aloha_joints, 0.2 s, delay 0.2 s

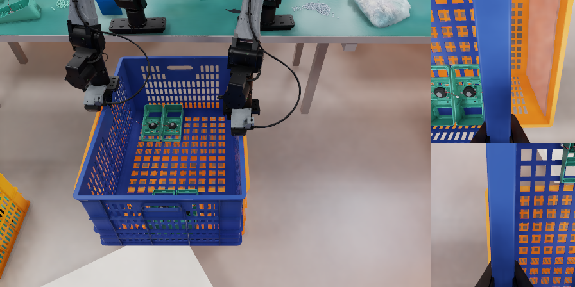R joints 164 133 84 -29 -3 -14, -439 -115 -64, -21 0 -98, 2 100 0, 12. L joints 165 117 53 -23 -1 -13, -305 308 -74, -5 0 -100, 2 100 0, 12. Camera -1089 -42 704, 62 0 -79, -2 -100 -2
[2.888, 2.042, 0.929, -0.402, -0.011, -0.233, 0.12, 2.867, 2.325, 1.464, -0.511, -0.053, -0.249, 0.12]

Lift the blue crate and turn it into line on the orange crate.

[2.912, 2.058, 1.059, -0.525, 0.000, -0.228, 0.00, 2.877, 2.380, 1.636, -0.643, -0.040, -0.251, 0.00]
